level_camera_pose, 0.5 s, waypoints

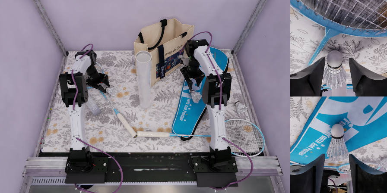R 255 867 586, 4 99 -11, 94 0 34, 46. L -255 940 623, 16 98 -9, 42 1 91, 43. Camera 961, -1 86 51, 100 2 0
R564717396504599489594500534046 L436735406516598491542501591043

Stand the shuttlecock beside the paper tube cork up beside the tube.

R564726396504599487594500534046 L436735405516598491542501591000
